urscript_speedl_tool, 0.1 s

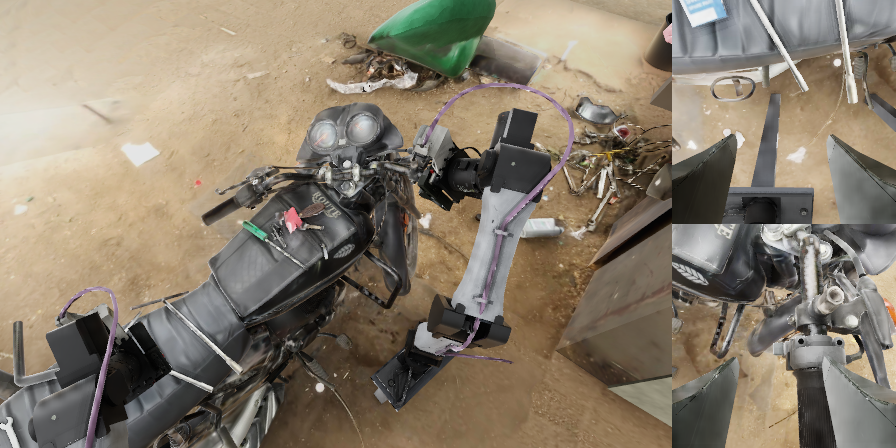R 191 595 449, -58 61 54, 45 -31 83, 58. L -347 713 100, -29 88 38, 78 -1 62, 62. Camera 960, 0 86 51, 100 0 0

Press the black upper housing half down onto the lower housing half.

speedl(in_tool([0.025, -0.028, -0.038, -0.09, -0.03, -0.16]), a=5) # right
rq_move(86) # right
speedl(in_tool([0.000, 0.000, 0.000, 0.00, 0.00, 0.00]), a=5) # left
rq_move(74) # left
